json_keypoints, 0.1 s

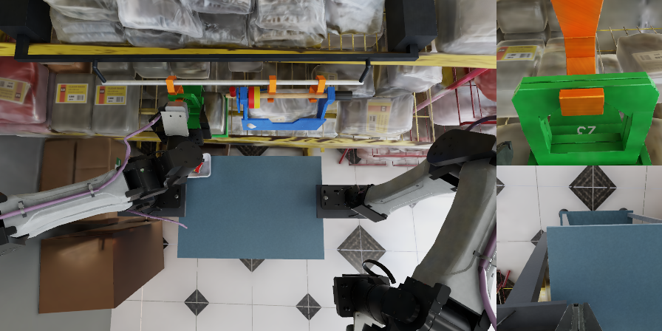R -191 -201 214, -17 10 -98, 0 100 10, 0. L 222 168 171, 96 -2 -28, -2 -100 -1, 87. Camera 0 -4 775, 13 2 -99, 1 -100 -2
{"right": {"points": [-170.4, -213.2, 331.3, -191.0, -211.4, 212.7, -191.0, -191.5, 214.6]}, "left": {"points": [106.6, 170.4, 204.7, 220.9, 114.8, 171.1, 223.0, 222.1, 171.9]}}

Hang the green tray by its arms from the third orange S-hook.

{"right": {"points": [-170.5, -213.1, 331.3, -191.1, -211.4, 212.7, -191.1, -191.5, 214.7]}, "left": {"points": [93.2, 173.5, 207.0, 209.5, 121.2, 174.6, 208.1, 229.1, 175.2]}}
